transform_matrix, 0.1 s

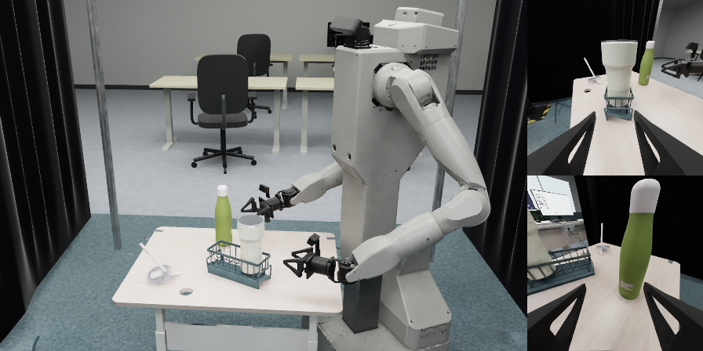R 450 -196 133, 97 23 -12, 23 -97 0, 89. L 430 224 142, 65 -76 -5, -76 -65 -1, 58. Camera 1021 1658 1012, -30 -89 -34, -95 32 0
right matrix: 0.121 0.229 0.966 0.450 0.032 -0.973 0.227 -0.196 0.992 0.004 -0.125 0.133; gripper: 0.089
left matrix: 0.025 -0.761 0.648 0.430 -0.047 -0.649 -0.760 0.224 0.999 -0.011 -0.052 0.142; gripper: 0.058

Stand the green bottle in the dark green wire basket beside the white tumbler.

right matrix: 0.124 0.192 0.974 0.451 0.028 -0.981 0.190 -0.208 0.992 0.003 -0.127 0.132; gripper: 0.090
left matrix: 0.024 -0.761 0.648 0.430 -0.047 -0.649 -0.760 0.224 0.999 -0.012 -0.051 0.142
